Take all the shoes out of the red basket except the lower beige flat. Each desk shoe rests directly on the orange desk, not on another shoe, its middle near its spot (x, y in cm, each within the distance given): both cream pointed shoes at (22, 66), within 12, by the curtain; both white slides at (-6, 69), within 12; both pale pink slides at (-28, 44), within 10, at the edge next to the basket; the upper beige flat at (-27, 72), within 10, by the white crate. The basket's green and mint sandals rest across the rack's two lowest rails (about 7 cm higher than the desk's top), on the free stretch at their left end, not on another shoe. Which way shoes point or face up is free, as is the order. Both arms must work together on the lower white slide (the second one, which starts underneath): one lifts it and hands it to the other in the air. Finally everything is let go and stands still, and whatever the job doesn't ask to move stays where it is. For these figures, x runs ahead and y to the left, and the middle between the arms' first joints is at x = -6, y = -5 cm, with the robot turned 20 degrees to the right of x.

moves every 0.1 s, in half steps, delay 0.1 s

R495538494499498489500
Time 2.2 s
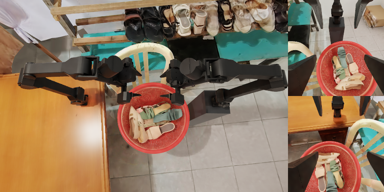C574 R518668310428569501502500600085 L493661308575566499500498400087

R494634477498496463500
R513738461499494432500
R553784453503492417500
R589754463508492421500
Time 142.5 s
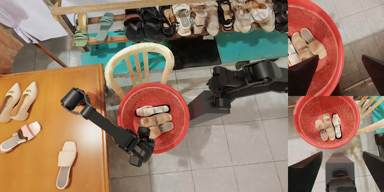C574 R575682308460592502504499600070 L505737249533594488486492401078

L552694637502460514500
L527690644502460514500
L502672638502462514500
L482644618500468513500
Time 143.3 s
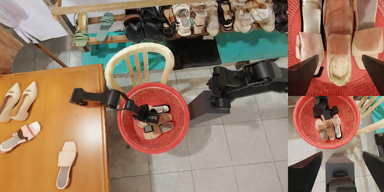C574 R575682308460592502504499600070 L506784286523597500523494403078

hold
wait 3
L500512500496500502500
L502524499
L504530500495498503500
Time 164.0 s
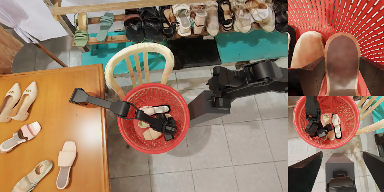C574 R575682308460592502504499600070 L541790274537593506536492407048

L501482502
L501492502
hold
hold
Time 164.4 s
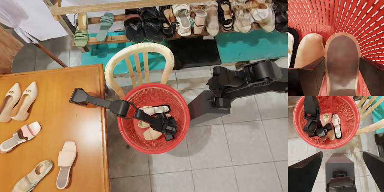C574 R575682308460592502504499600070 L541788274537593507536492407048

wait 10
L501488502
L503458503503506501490
L502420508505514502490
L500382513510522502490
L490356520511526504490
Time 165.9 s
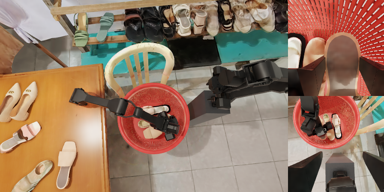C574 R575682308460592502504499600070 L541774276537593506528495404048

L475340527511530506490
L461334534513532505490
L445340534513534505490
L435352535513532505490
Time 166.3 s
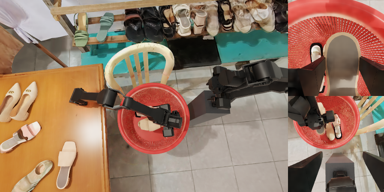C574 R575682308460592502504499600070 L533737282535593506503505400048

L432370534511528504490
L434398529509524505490
L445426523508518503490
L465456514504512500490
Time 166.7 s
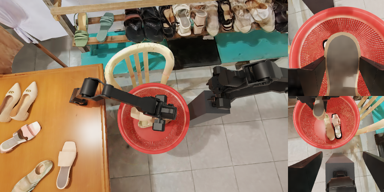C574 R575682308460592502504499600070 L523719286534594505489510401048

L486484504
hold
hold
hold
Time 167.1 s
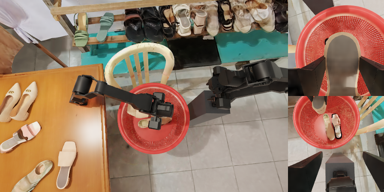C574 R575682308460592502504499600070 L521717287534594505486510401048

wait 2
L498500490500502500490
L489500461498510501490
L475502421499522503490
L456504386499534503490
L439502359496544502490
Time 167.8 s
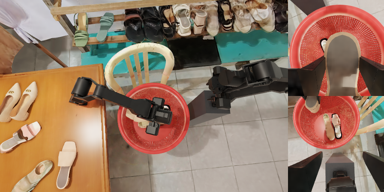C574 R575682308460592502504499600070 L516717274533594500473510404048

L416506338496552502490
L391502328496556502490
L366506326497560503490
L345506336495564504490
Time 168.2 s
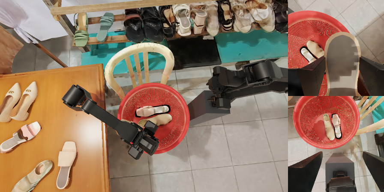C574 R575682308460592502504499600070 L491718236528595483435506424048

L327506351495566504490
L315502368497566503490
L311504392497562503490
L314504417498558505490
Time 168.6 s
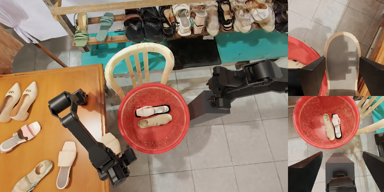C574 R575682308460592502504499600070 L454719212514595471408502460048

L325502440498554505490
L345502462499548503490
L372502476499540503490
L406504488499528503490
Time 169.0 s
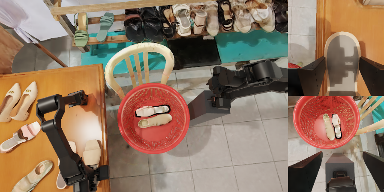C574 R575682308460592502504499600070 L428719205503595468401500488048

L445502495498516501490
L477500498500506500490
L496498500
hold
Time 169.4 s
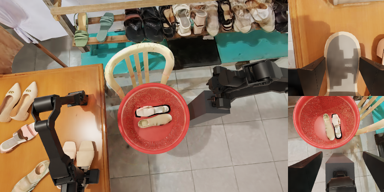C574 R575682308460592502504499600070 L421719205500595468400499496048

hold
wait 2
L501512502
L498526501503500501490
L503530501504500500490
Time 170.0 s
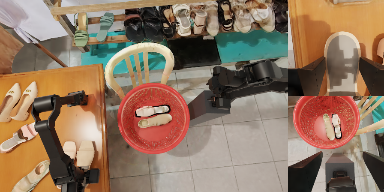C574 R575682308460592502504499600070 L421722205500595468400498496048

L501528502
L501516502503500501526
L500506500501500502526
L502500499500500500525
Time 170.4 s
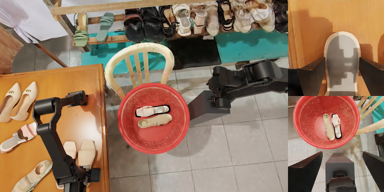C574 R575682308460592502504499600070 L421724205500595470400498495068

hold
hold
hold
hold
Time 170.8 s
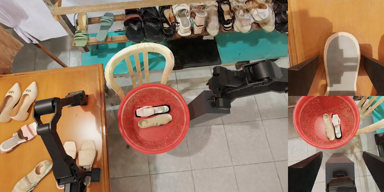C574 R575682308460592502504499600070 L421724205500595470400498495074

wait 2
L498490505500500500512
L498476505500500500512
L501470506500500500506
L503470507
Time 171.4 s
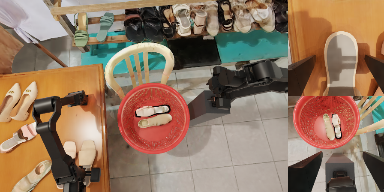C574 R575682308460592502504499600070 L421721206500595470400498495086

L500470509
L501468506
L501468506
L501468506
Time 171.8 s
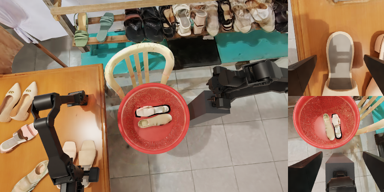C574 R575682308460592502504499600070 L421714207500595470400498495085

L500478504
L499490503
L500498500
hold
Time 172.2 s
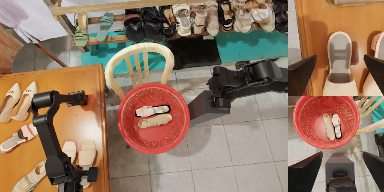C574 R575682308460592502504499600070 L421713208500595470400498495085

hold
R496502500
R482502499
R465506496
R446510494
R432518492501498497500
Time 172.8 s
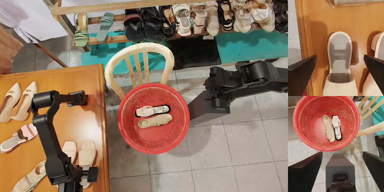C574 R568683308460592502503499600070 L421712208500595470400498495085

R419524491
R406534493500496496500
R396546495
R393558497498496496500
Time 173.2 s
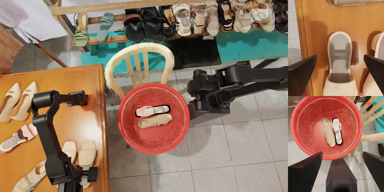C574 R550690307464593502502499600070 L421712208500595470400498495085

R390574496498494496500
R391588498498496496500
R396602500500494496500
R405614504500496496500
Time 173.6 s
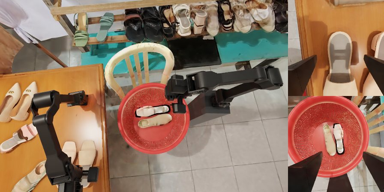C574 R525710307466594500498500600070 L421712208500595470400498495085

R417628506498496496500
R428636507498494496500
R442642509498494496500
R457644511498494496500
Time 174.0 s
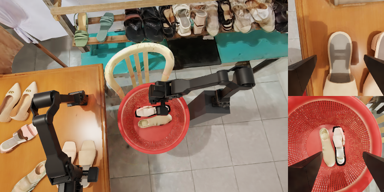C574 R513734308469595498495501600070 L421712208500595470400498495085

R471644509498494496500
R487642510
R502636508498496496500
R512626508
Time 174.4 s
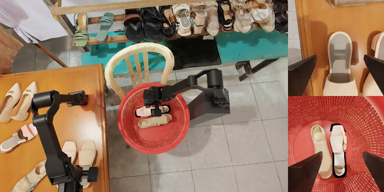C574 R510765311471596495492502600070 L421712208500595470400498495085

R521614508497496497500
R527604505
R529588504499496498500
R529574502
